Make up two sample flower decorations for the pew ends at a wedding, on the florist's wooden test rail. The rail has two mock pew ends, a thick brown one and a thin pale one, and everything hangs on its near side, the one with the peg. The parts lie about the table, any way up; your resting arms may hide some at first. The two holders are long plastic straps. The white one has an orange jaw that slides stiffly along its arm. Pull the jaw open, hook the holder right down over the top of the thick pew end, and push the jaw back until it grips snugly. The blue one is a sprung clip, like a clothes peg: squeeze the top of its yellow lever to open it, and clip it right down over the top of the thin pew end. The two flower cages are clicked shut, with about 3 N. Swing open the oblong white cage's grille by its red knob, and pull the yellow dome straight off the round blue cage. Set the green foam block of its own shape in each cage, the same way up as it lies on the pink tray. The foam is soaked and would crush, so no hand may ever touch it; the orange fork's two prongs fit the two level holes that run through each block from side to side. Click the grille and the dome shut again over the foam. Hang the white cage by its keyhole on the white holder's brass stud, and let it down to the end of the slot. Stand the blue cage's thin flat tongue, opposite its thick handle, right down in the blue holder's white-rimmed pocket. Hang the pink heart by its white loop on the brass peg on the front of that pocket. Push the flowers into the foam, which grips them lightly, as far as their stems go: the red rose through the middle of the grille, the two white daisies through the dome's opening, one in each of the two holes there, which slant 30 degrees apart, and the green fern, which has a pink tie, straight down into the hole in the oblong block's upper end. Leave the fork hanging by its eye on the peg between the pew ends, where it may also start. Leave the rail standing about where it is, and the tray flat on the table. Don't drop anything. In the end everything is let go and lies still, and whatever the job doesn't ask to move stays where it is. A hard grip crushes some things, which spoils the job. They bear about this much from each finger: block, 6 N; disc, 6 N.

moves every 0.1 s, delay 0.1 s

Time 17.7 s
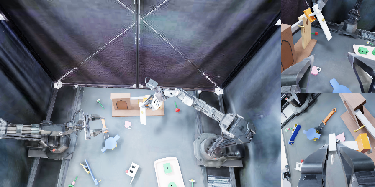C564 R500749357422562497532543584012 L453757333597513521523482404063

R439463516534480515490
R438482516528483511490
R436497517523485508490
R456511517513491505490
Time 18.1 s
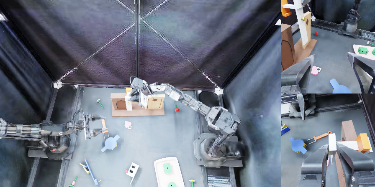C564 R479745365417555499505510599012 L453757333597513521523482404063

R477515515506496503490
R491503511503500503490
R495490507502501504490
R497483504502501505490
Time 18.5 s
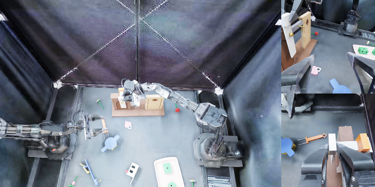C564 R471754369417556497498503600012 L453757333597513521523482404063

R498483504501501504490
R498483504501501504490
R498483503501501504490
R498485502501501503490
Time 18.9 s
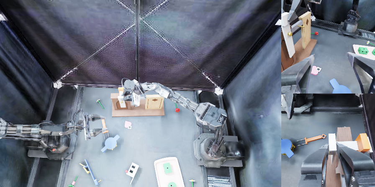C564 R471753370416555497498502600012 L453757333597513521523482404063

R499487501501501503490
R500490500
R500492500
R500492498
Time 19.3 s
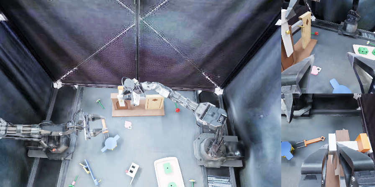C564 R470751371415553498499502600012 L453757333597513521523482404063

R501494499
R501497499
R500498499
hold
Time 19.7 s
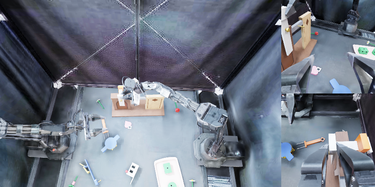C564 R471750371415553499499501600012 L453757333597513521523482404063

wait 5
R499500503
R497499505501499501490
R497499506
R496504506
R496510507
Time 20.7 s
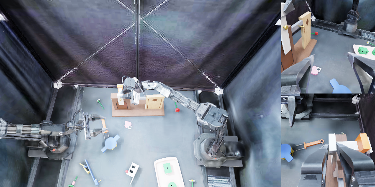C564 R470747371414551499498500600012 L453757333597513521523482404063

R496513507
R498516505
R498516502
R499518501499499497490
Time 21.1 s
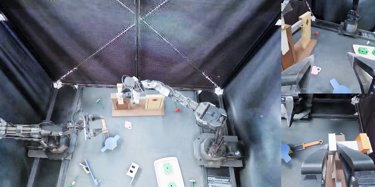C564 R469748372414550499498499600012 L453757333597513521523482404063

R500521501498499497490
R500522501498500497490
R501522501498500497490
R501524501498500497490
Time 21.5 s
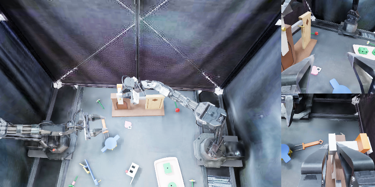C564 R469749372414550498498499600012 L453757333597513521523482404063

R500522501498500497490
R500523501498500497490
R500524501498500497490
R500524501498500497490
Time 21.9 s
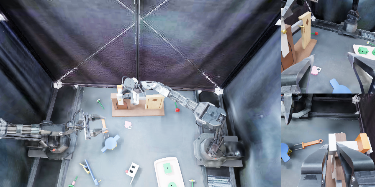C564 R469751372414550498497499600012 L453757333597513521523482404063

R500524500498500497490
R501524501498500497490
R501524501498500497490
R500523501498500497490
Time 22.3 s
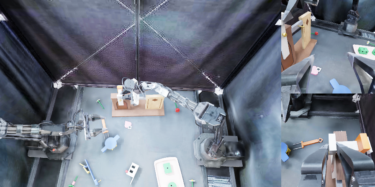C564 R469754372414551498497499600012 L453757333597513521523482404063

R501524502498500497490
R500525501498500497490
R501522502498500497490
R501520500498500497490
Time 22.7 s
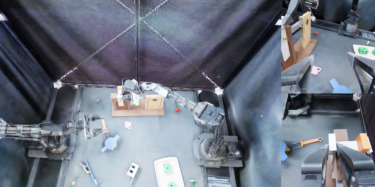C564 R469756372414551498497499600012 L453757333597513521523482404063

R501518501498500497490
R501516502498500498490
R502517501498500497490
R502516500498500497490
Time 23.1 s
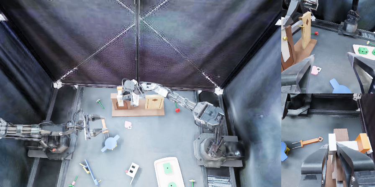C564 R469757372414551498497499600012 L453757333597513521523482404063

R502512501
R501508501
R500504501
R500503500
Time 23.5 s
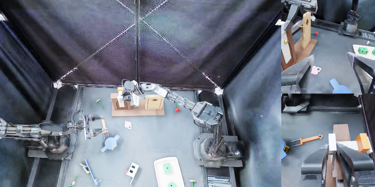C564 R469760373415552497497501600012 L453757333597513521523482404063

R500503500
R500503500
R500503500
R500503500
R500500500
R500500500
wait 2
R500500500500500500520
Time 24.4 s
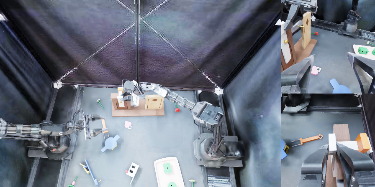C564 R469760373415553497498501600012 L453757333597513521523482404063

R500499500500500500520
R500500500501500500515
hold
hold
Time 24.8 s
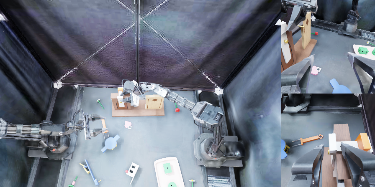C564 R469760373415553497498501600029 L453757333597513521523482404063

hold
hold
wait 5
R510488501500500501533
R520477502501500502533
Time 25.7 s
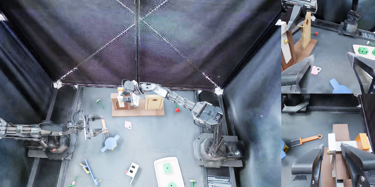C564 R470760373415553498498500600036 L453757333597513521523482404063

R524478506501500505520
R524482511501500507500
R515495512499501509500
R507501510498501509500
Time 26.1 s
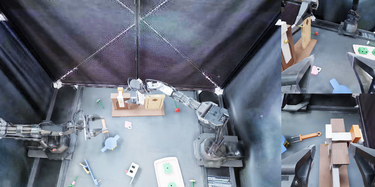C564 R477758375413550498497499600061 L453757333597513521523482404063

R502505508498500508500
R500506507497500507500
R500509506497500505500
R500508506497501504500
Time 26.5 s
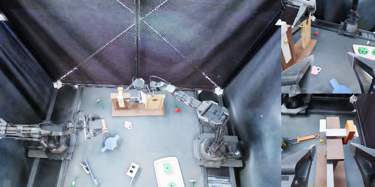C564 R478761378410542497496498600061 L453757333597513521523482404063

R500507505497501504500
R499505504498500504500
R500505505498500503500
R501506506498500503500
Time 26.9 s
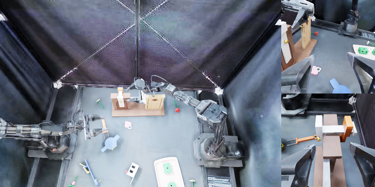C564 R478763379408539497497499600061 L453757333597513521523482404063

R500502503498500503500
hold
R499498501
hold
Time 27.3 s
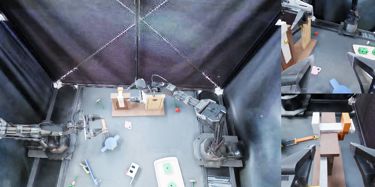C564 R479765380407537497497500600061 L453758333597513521523482404063

hold
R500498500
hold
hold
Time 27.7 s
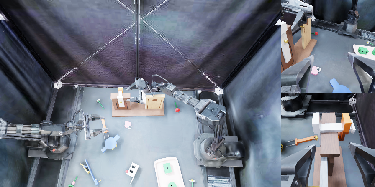C564 R478765380407537497497501600061 L453758333597513521523482404063

hold
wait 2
R492500500
R485500499501499500500
R481501499
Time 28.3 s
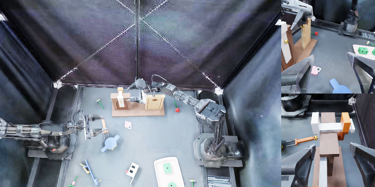C564 R478765380407537497497501600061 L453758333597513521523482404063

R480500495
R485500495
R487498496
R488498498
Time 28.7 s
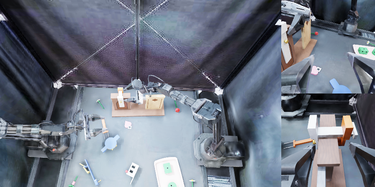C564 R473767381407537496496500600061 L453758333597513521523482404063

R488499497
R489497496
R493498495
R496499493500500500500
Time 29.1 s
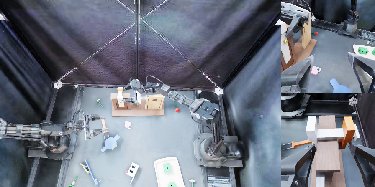C564 R471768381407537496496500600061 L453758333597513521523482404063

R499501492
R499501492
R499498494
R498495494
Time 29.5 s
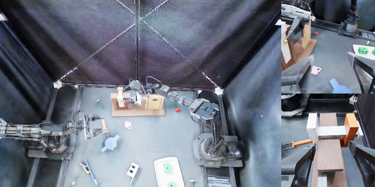C564 R471769380407537497497501600061 L453758333597513521523482404063

R498495495
R498495494
R498495495
R498494496
R498495497
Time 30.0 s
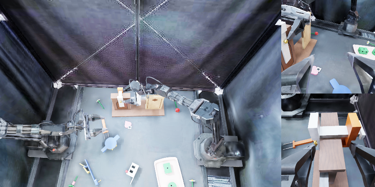C564 R471770380407538497497501600061 L453758333597513521523482404063

R499495498
R499495498
R500497499
hold
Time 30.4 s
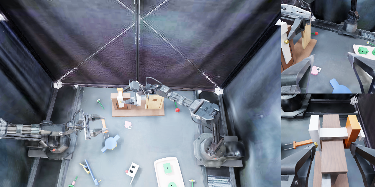C564 R470769379407537496497501600061 L453758333597513521523482404063

hold
hold
R500500501499500500460
R500500501499500500460
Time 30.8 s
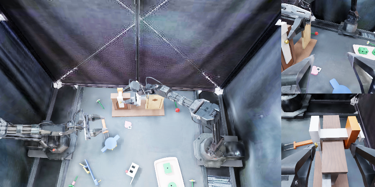C564 R470769379407537496496501600055 L453758333597513521523482404063

R500499501499500500460
R500499500500500500460
R500499500500500500460
R500499500500500500460
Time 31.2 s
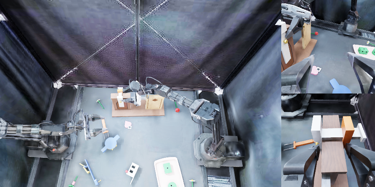C564 R471769379407537496496501600045 L453758333597513521523482404063

hold
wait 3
R500500500499500500517
R500500500500500500517
R500500500500500500514
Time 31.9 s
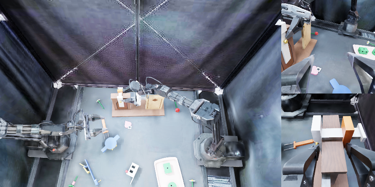C564 R471769379407537496496501600052 L453758333597513521523482404063

hold
hold
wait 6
R519492502 L495507484502507505488
R538485504 L490514467504514511487
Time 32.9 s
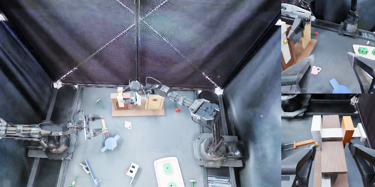C564 R471768378407537496496501600060 L453758333597514520522482404060

R533488507 L487519457506519515493
R519497508 L486521454507521517500
R507506503 L485524456508521519500
R503507498 L485524457509522521500
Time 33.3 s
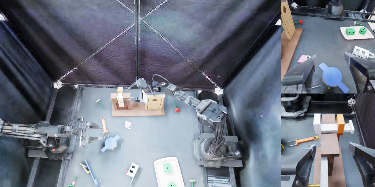C564 R479763380407536497497500600060 L448765318595530500503491400051

R502505499 L487523457510524523500
R501505498 L487525456511525525500
R501504499 L487524456512525527500
R501502500 L485523456513526528500
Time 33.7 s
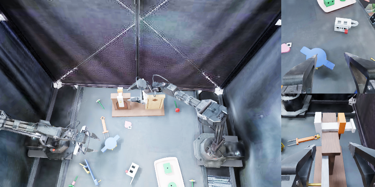C564 R480764380407537497497501600060 L442775303580557480475501403051

R501502500 L485520457516527529500
L485520458517528529500
L485519458519530529500
L485519458520530529500
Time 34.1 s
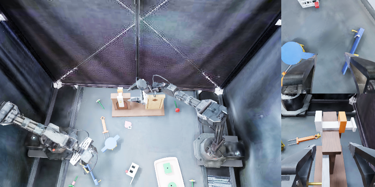C564 R480764379407537496496501600060 L436783290550582473446505416051

L485519458522529529500
L485518459524530527500
L490521471517521518500
L494525482510513511500
